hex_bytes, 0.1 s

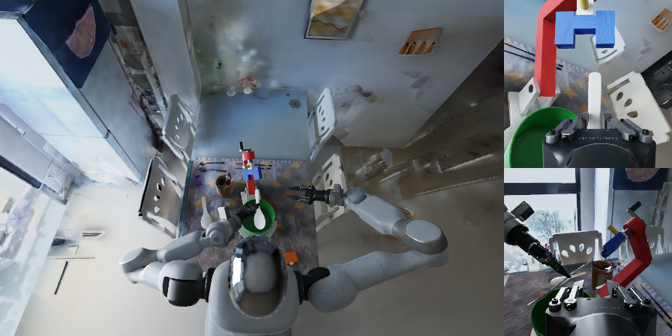R 204 1121 516, -90 34 27, 29 0 96, 38. L 54 1200 488, 57 50 66, 76 -61 -20, 23. Camera 1425, 2 87 50, 100 -2 0

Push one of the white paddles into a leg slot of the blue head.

8008008008008008009EF8D88818517B585B7E9FFF
